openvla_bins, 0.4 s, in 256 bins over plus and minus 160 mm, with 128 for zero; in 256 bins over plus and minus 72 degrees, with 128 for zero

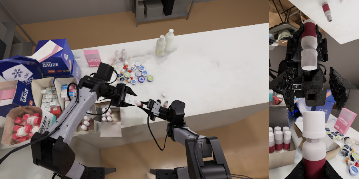R 30 77 775, -90 -31 30, 37 -91 17, 21. L -5 50 714, 79 32 52, 27 -95 16, 45. Camera 878, 0 -44 -90

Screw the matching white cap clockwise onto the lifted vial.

128 129 129 128 128 128 29 130 125 118 134 92 130 125
